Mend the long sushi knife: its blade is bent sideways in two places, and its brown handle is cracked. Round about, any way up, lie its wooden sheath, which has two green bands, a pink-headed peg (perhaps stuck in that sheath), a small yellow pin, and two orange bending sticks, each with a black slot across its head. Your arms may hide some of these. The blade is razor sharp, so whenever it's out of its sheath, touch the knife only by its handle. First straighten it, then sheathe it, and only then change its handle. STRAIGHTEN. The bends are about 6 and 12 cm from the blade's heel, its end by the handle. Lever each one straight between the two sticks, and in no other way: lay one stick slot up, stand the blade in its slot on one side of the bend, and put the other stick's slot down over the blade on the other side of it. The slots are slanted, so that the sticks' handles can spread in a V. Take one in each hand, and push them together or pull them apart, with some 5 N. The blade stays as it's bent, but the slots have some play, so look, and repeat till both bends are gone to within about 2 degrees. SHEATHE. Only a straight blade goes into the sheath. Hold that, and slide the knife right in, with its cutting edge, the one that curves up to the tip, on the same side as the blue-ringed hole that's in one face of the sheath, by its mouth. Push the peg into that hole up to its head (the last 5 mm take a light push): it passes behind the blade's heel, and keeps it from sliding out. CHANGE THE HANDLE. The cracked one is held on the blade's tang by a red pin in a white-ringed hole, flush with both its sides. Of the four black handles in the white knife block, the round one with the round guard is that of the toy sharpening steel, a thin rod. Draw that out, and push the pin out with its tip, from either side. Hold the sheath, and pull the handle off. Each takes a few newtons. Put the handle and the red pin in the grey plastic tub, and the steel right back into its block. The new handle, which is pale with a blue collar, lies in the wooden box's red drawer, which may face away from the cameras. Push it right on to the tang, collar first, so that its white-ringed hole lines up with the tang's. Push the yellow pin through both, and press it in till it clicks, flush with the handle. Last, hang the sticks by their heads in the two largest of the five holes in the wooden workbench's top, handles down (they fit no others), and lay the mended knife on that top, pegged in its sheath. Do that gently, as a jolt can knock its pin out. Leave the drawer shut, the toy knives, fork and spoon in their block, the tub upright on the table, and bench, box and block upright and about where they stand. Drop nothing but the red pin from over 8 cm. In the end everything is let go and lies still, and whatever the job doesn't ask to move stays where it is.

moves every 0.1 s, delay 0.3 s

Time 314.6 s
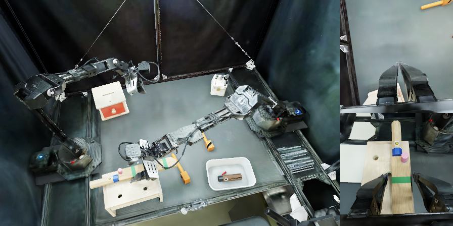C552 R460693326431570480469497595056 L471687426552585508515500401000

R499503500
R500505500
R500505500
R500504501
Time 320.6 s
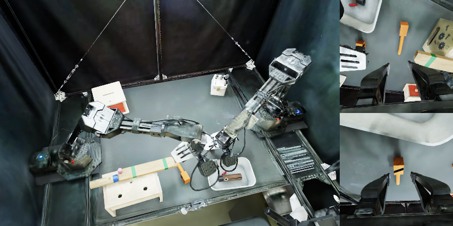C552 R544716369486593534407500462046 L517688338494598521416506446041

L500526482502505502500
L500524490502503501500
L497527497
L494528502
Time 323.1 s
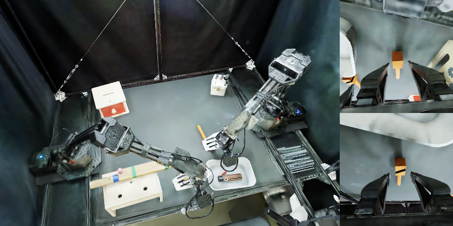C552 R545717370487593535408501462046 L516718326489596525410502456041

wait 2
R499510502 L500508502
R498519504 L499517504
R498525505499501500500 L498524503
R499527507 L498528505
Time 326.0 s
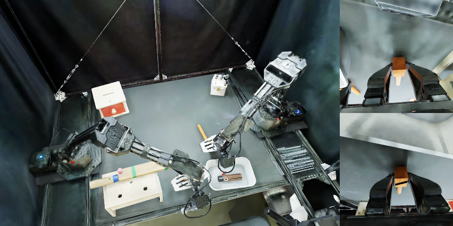C552 R544724372487593534407501463025 L515724328489596526410502456026

R484453484487512510490 L508419495498496492490
R483454483487512510490 L503422494497491487490
R483456483486512510490 L498427493496487483490
R481458481486512511490 L494436492496486480490
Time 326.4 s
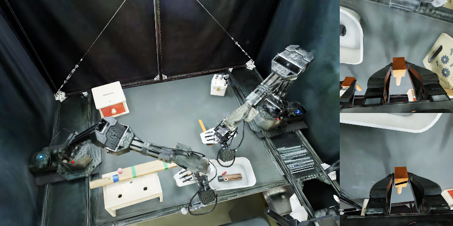C552 R541710370483595526404491473025 L518706327488596526411502453026

R480459480486513511490 L491444491496486479490
R479461479486512511490 L488453490496486480490
R478461478485512511490 L484457488496486481490
R476462477485512511490 L480461486496486481490
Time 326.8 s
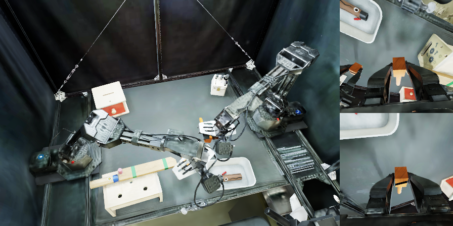C552 R536697366476596515403477491025 L518686327500597522422514439026

R474463476485512511490 L478463486496486480490
R475465475485512511490 L475466485496487480490
R475467474486512511490 L473469485496487481490
R474468474486512511490 L471470486496486481490
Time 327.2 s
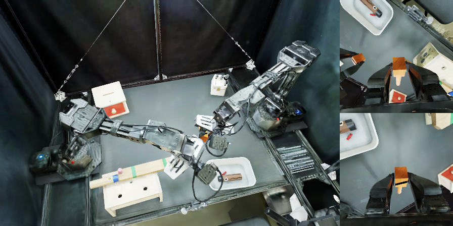C552 R529687360467594505406467511025 L513675325517596521440527425026

R474469473486511511490 L470472486497486481490
R474469472486511512490 L470473487497486481490
R475469472486511511490 L471475486497487482490
R476470471486510511490 L471476487497487482490
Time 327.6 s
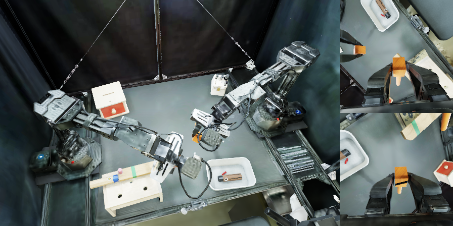C552 R521677354457590496414460532025 L504666322533592522462534414026

R476470470486510512490 L471478488497487482490
R476471469485511512490 L471480488497487481490
R475471469485511512490 L471482488498486482490
R475472469486511512490 L471484488498486482490
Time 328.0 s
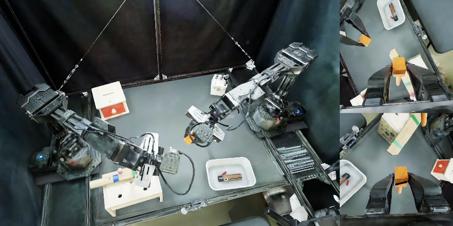C552 R513669348446584491426457551025 L495659318546585527487536408026

R475473469486511512490 L470486488498486482490
R475475469486510512490 L471486490498486482490
R475475468486510513490 L471487490499486482490
R475475469486511513490 L471488490499486482490
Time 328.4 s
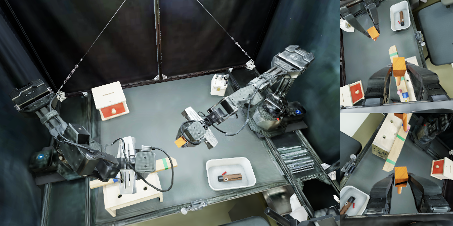C552 R505664342436576489439459568025 L486654315556576533510533406026

R476476468486511513490 L471488490498486482490
R477476468486510513490 L471489491498486482490
R476475468486510513490 L472491491498485482490
R476476469486511513490 L474497492499485483490
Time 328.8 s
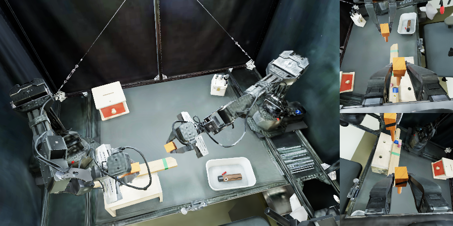C552 R495659333424564490459465584025 L474650311564564543537523410026

R478478469486511513490 L475500492500485483490
R479482470486512513490 L477507494500485483490
R480484470486512513490 L478511495499486483490
R483490473487511512490 L485518496501491489490
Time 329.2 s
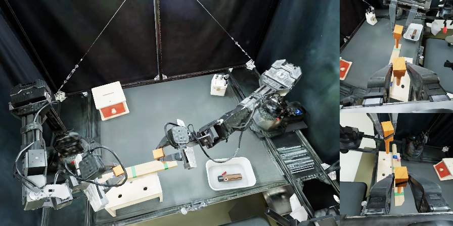C552 R486655325415553493477476594025 L464648309566553553557510419026

R487492476489509512490 L492519497502497494490
R490493480490507510490 L497519498502499497490
R495489486494503507490 L498513498
R501490489496501505490 L498506498
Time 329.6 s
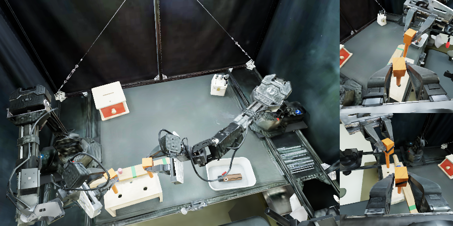C552 R478656318410543499494488599025 L458652308565544562570498428026

R503491491497500505490 L498502498
R504494492498499504490 L498500498
R505496491499499503490 L498500497
R505497491 L498500498
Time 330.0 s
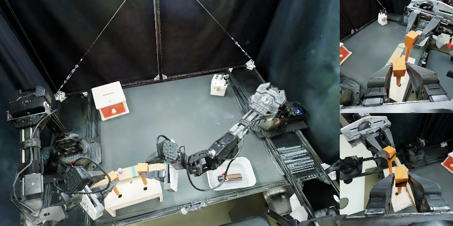C552 R474659315407538503502495600025 L458656308565542563571498429026

R505496492
R505498492
R505497492
R505494491499498502490
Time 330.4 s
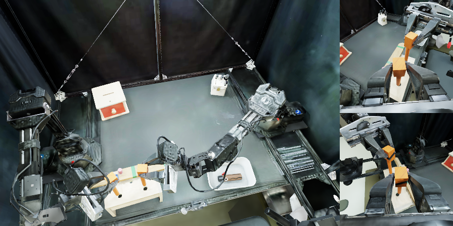C552 R474660315407536504503496600025 L457657308565541563570498429026

R505492492
R505491492499498502490
R505490493
R505490493
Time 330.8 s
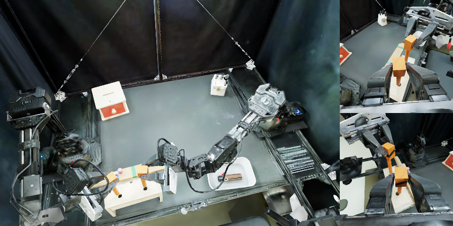C552 R474662315407536504503496600025 L457657308565541563570498429026

R505488493499499503490
R505490494
R504490495
R502492498
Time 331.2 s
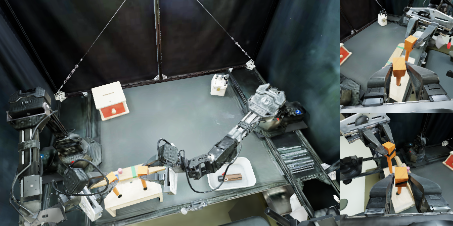C552 R474663314407536503502496600025 L457657308566541563570498429026

R500493501
R500494502
R500494502
R500495501
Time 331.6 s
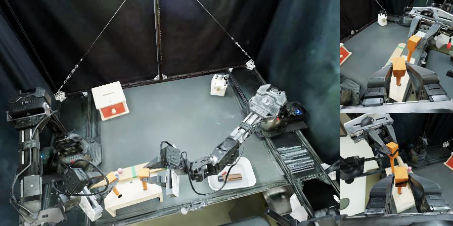C552 R475662313406535502501496600025 L457657308566541564570498429026

R500496501
R500497500
R499498501
hold
hold
